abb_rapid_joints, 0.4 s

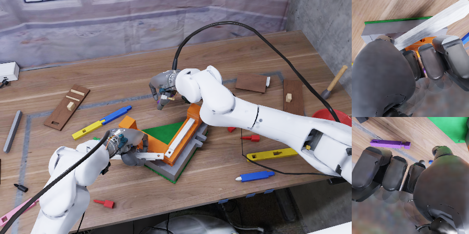R joints -9 -29 -64 -102 -38 -45 47, 611 25 141, 0 13 -99, -100 1 1, 25, tips -31 -140 247, -30 -176 249, -8 -135 151, 11 -139 143, 32 -146 135. L joints 59 40 15 -131 44 10 -59, 433 98 124, -15 -26 -96, 98 -19 -10, 15, tips -19 155 237, -19 177 238, 0 141 147, 18 145 139, 35 150 128. Camera 48 86 883, 55 -12 -83, -21 -98 0
T_ROB_R: MoveAbsJ [-8.8,-28.7,-63.8,-101.9,-38.1,-45.3,46.9], vmax, fine, tool0;
T_ROB_R: g_MoveTo 25.4;
T_ROB_R: Set_thumb [-30.7,-140.1,247.0];
T_ROB_R: Set_index [-30.0,-175.9,249.3];
T_ROB_R: Set_middle [-8.3,-134.8,151.3];
T_ROB_R: Set_ring [11.0,-138.5,142.9];
T_ROB_R: Set_little [32.3,-146.0,135.2];
T_ROB_L: MoveAbsJ [58.6,40.3,15.4,-131.2,44.4,10.0,-59.3], vmax, fine, tool0;
T_ROB_L: g_MoveTo 15.0;
T_ROB_L: Set_thumb [-19.4,154.7,237.2];
T_ROB_L: Set_index [-19.1,177.3,237.9];
T_ROB_L: Set_middle [0.2,141.2,146.5];
T_ROB_L: Set_ring [17.9,144.5,138.5];
T_ROB_L: Set_little [35.4,150.0,128.3];

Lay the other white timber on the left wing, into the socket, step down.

T_ROB_R: g_MoveTo 24.9;
T_ROB_R: Set_index [-30.0,-176.0,249.3];
T_ROB_L: MoveAbsJ [48.3,42.4,20.8,-120.4,33.3,-7.8,-55.3], vmax, fine, tool0;
T_ROB_L: g_MoveTo 0.0;
T_ROB_L: Set_thumb [-19.4,154.6,237.2];
